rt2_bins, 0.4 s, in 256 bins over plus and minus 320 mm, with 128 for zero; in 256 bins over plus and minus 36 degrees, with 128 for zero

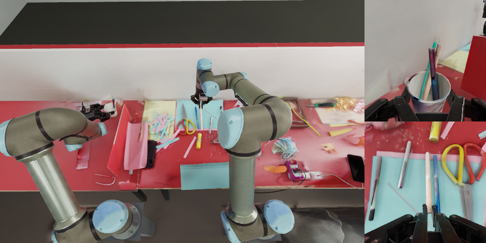R 633 -67 73, -9 0 -100, -3 100 1, 10. L 622 500 58, 62 -67 -40, -73 -68 0, 67. Camera -86 38 1041, 53 1 -85, 0 -100 -1

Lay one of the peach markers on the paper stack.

0 131 128 119 128 128 128 255 128 128 128 128 128 128 176
